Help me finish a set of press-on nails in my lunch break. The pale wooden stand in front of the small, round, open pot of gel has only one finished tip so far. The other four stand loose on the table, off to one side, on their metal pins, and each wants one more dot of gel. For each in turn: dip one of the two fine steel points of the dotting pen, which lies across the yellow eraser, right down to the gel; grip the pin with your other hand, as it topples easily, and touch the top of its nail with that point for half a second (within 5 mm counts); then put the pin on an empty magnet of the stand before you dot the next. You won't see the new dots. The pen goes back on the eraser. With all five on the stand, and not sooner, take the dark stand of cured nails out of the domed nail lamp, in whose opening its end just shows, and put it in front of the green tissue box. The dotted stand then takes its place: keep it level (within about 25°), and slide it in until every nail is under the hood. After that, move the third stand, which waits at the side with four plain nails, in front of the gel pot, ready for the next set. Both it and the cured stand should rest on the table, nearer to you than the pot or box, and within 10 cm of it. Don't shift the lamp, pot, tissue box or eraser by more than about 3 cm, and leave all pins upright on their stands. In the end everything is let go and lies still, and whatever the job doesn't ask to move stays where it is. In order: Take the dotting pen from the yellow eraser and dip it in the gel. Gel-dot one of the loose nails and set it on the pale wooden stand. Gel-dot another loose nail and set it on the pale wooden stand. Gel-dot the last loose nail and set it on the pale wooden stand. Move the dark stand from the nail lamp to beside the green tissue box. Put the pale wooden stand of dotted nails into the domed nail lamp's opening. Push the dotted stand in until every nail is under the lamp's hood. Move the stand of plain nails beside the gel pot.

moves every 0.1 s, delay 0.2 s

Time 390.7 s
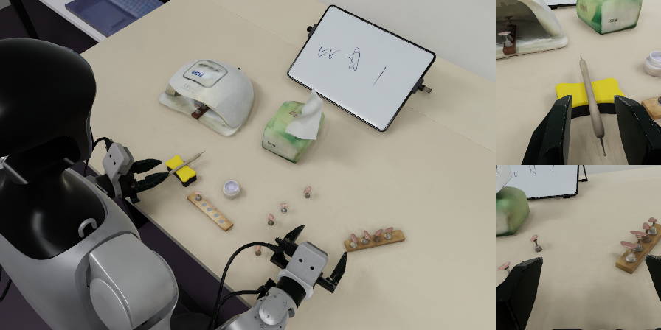C553 R527670338556510582581510443082e462657275 L450672380581522554555503417031e383651323

L501500497
L501501497
L501501498
hold
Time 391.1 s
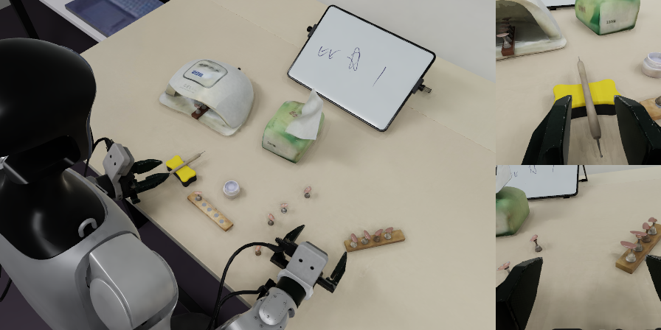C553 R527670338556510582581510443082e462657275 L450672380581522554555503416031e383651323

hold
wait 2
L501506502
L503512503
L503516504
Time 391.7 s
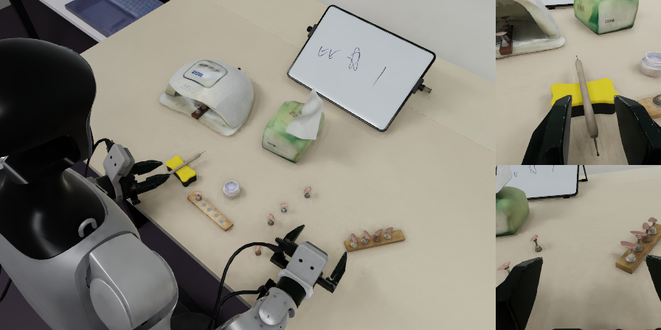C553 R527670338556510582581510443082e462657275 L450672379581522554555502416031e383651323

L504516504500501500500
L502511503500501500490
L501507501500500500490
L499502501500500500473
